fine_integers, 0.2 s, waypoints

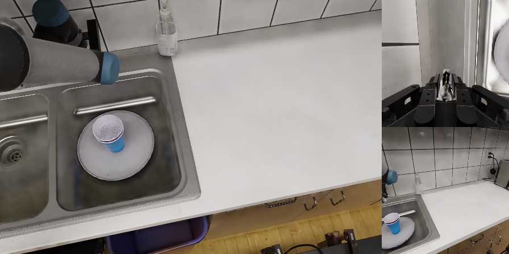R 160 729 73, 4 28 -96, -3 -96 -28, 20. Camera 357 -4 890, 9 46 -88, 98 -20 0
15980,72863,7329,-28530,465,-515,1956

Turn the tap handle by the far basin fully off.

15952,71708,10492,-28515,818,-484,2382
